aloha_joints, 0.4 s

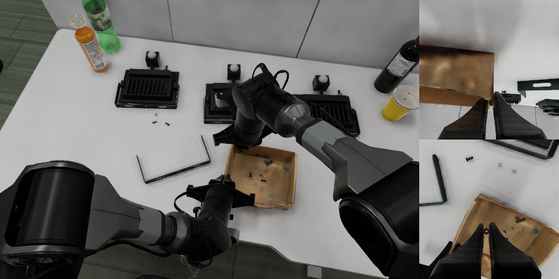R joints 42 117 -87 -4 63 17, 321 -48 96, 7 1 -100, 42 -91 1, 6. L joints -76 118 -57 78 48 38, 240 -20 50, 73 -4 -68, -2 100 -8, 6. Camera 13 -28 705, 45 9 -89, 19 -98 0
[-1.327, 2.063, -0.991, 1.357, 0.839, 0.664, 0.06, 0.732, 2.051, -1.514, -0.068, 1.096, 0.289, 0.06]

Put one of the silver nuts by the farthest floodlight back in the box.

[-1.327, 2.063, -0.991, 1.357, 0.839, 0.664, 0.03, 0.694, 2.136, -1.338, -0.057, 0.889, 0.256, 0.01]
